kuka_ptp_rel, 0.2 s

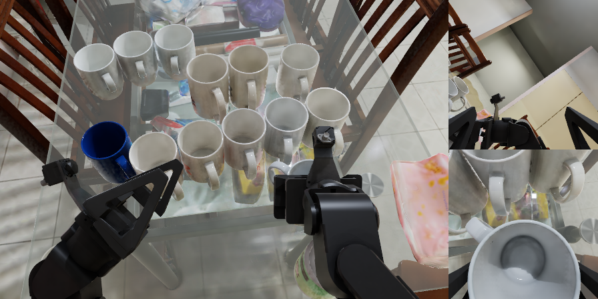R joints -33 8 42 -73 -22 -37 60, 564 -99 72, 59 -2 -81, -1 -100 2, 83. L joints 16 -3 2 74 94 -34 -49, 507 108 241, 57 -72 40, -58 0 82, 100. Camera 333 31 578, 52 2 -85, 1 -100 -2

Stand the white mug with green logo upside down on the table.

R: PTP_REL {A1 0.03, A2 -0.13, A3 -0.11, A4 -0.07, A5 0.17, A6 0.01, A7 0.16}
R: GRIP(42.3)
